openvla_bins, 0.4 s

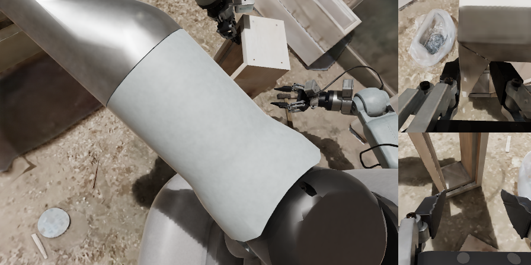R 278 -133 947, -89 -14 43, 32 -86 40, 61. L 108 -267 726, 45 21 87, 6 96 -27, 29. Camera 991, 28 -27 -92

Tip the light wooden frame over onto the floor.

89 135 75 154 100 70 194 128 128 128 128 128 128 0
